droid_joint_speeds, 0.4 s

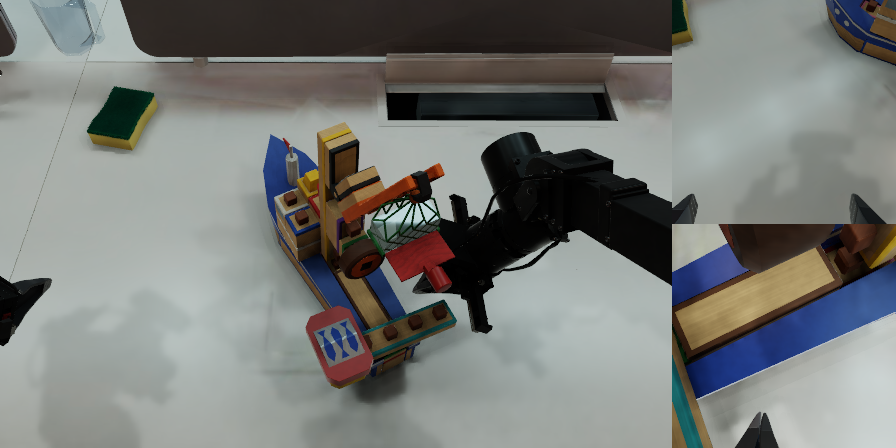R joints 15 113 82 -47 -33 -75, 365 -104 61, -2 57 -82, 100 6 1, 0. L joints 25 63 50 -39 39 41, 304 323 185, 66 -37 -65, -49 -87 0, 73. Camera -3 -8 719, 57 2 -82, 3 -100 0

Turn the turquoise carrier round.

[-0.01, -0.07, -0.12, 0.11, 0.00, 0.11, 1.00, 0.00, -0.01, 0.00, -0.01, -0.01, 0.00, 0.17]
